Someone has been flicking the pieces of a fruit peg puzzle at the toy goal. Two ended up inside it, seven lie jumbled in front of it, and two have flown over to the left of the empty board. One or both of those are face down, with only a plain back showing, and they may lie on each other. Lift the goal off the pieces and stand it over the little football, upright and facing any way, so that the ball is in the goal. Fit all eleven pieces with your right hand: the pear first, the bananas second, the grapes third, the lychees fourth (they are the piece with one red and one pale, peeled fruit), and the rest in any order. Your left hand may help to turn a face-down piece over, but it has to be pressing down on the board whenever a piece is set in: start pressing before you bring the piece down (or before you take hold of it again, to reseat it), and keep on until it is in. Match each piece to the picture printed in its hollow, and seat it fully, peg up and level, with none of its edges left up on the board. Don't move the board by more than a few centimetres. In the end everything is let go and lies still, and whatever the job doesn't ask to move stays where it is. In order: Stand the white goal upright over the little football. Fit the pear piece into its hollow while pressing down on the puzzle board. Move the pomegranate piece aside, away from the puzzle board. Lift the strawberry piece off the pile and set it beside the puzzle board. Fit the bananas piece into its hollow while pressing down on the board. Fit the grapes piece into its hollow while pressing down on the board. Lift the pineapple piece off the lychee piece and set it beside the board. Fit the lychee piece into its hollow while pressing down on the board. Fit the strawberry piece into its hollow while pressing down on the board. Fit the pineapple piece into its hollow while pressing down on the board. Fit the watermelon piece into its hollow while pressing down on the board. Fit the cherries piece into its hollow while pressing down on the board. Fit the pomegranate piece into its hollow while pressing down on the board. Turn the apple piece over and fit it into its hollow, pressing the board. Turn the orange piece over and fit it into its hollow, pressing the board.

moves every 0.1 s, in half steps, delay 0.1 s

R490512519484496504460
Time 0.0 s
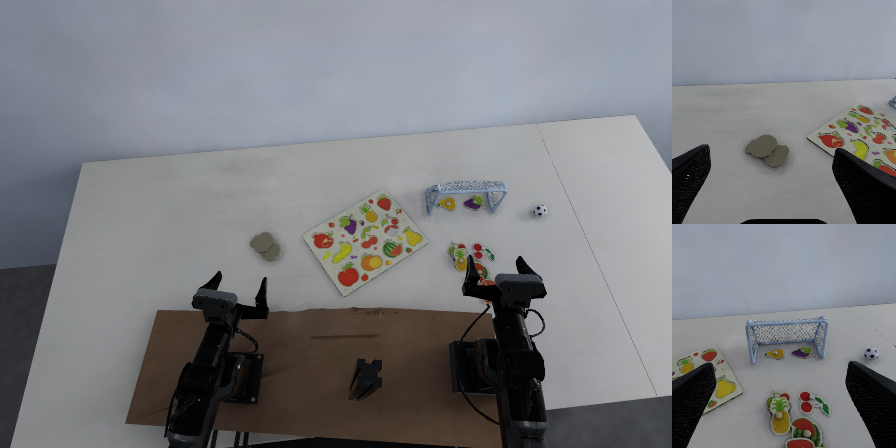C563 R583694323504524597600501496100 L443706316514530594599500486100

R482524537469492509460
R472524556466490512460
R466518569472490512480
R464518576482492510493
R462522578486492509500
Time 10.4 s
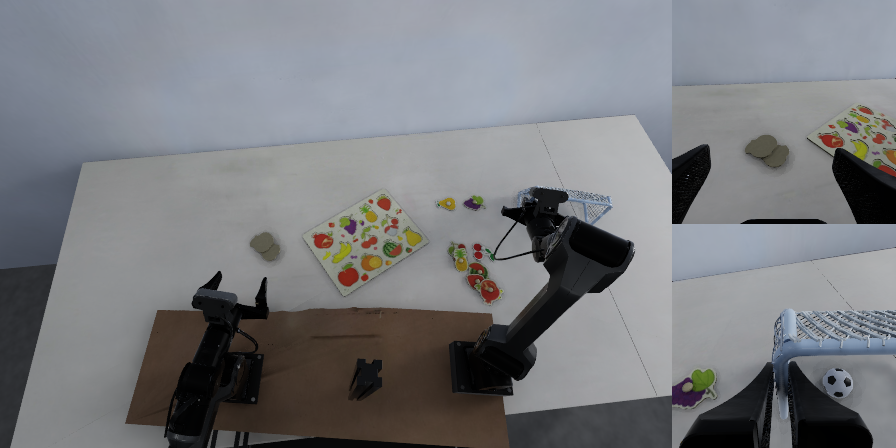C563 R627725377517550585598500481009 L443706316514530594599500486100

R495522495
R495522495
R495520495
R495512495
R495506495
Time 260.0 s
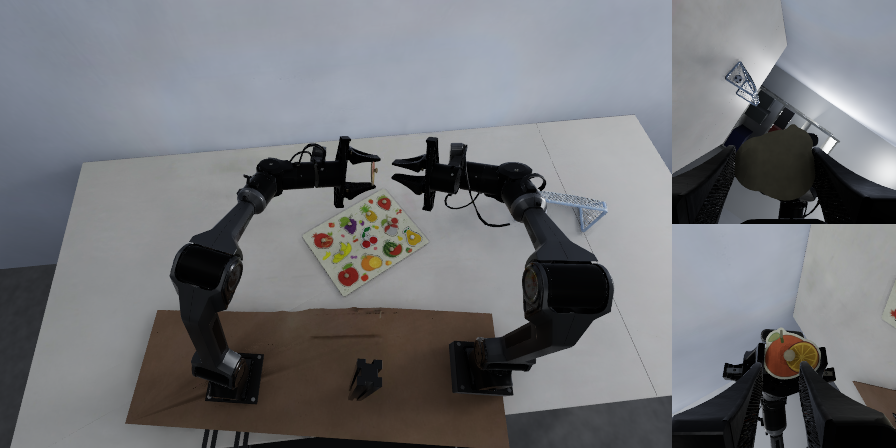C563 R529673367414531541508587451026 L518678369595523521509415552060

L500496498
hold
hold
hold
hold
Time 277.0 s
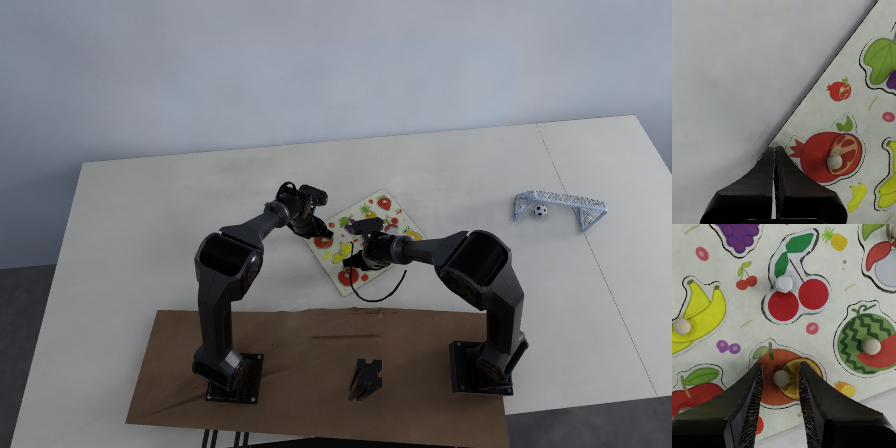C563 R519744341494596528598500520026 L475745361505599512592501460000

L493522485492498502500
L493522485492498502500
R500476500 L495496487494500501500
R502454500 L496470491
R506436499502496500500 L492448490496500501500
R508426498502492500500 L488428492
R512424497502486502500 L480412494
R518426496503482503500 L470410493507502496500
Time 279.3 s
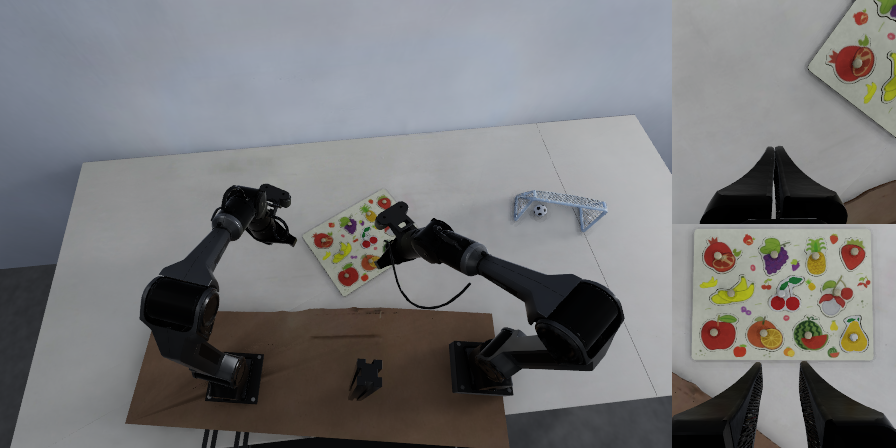C563 R531712337478592533582500557026 L453721345503599510591501459000

R509482494505492503500 L490474492
R507484494503494503500 L492476494
R503486495 L495480497
R501490496 L498480500
R499494496 L500482500
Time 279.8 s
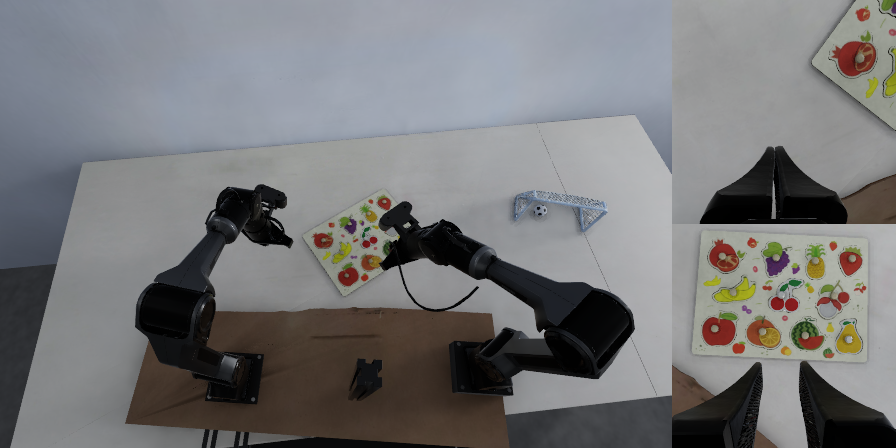C563 R532710336476591534580499559026 L452720344503599510591502459000

R501494496 L502482502
R501494496 L502482502
R501496496 L502482502
L502484502
L503488503
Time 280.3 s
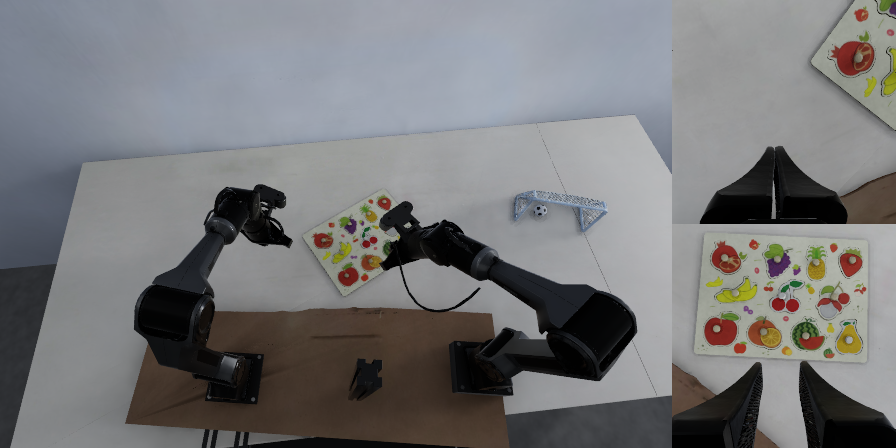C563 R533709336475591534580500560026 L452719344504599511591501459000

L501492504
L501496504
hold
hold
hold
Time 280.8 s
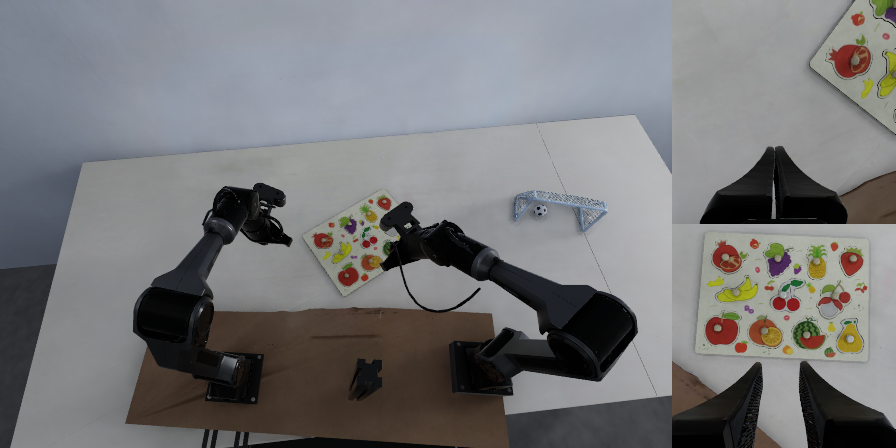C563 R533709336475591534580500560026 L452718344504599511591501459000

hold
hold
hold
hold
hold
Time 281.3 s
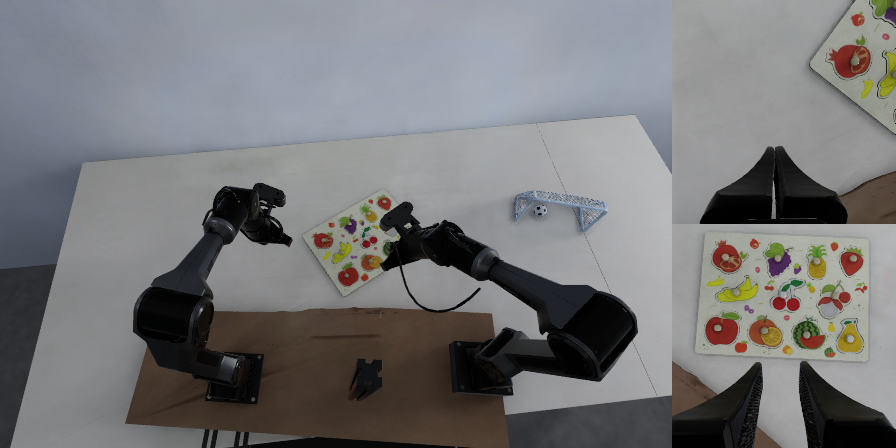C563 R533709336475591534580500560026 L452718344504599512591501459000

hold
hold
hold
hold
hold
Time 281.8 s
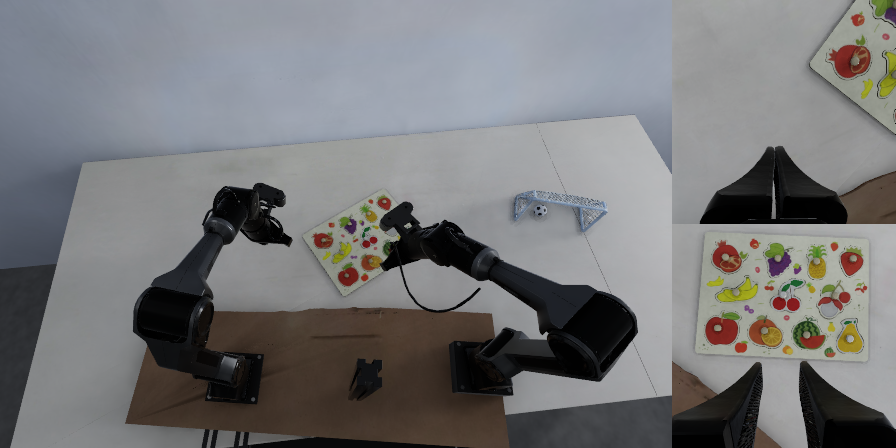C563 R533709336475591534580500560026 L452718344504599512591501459000

done
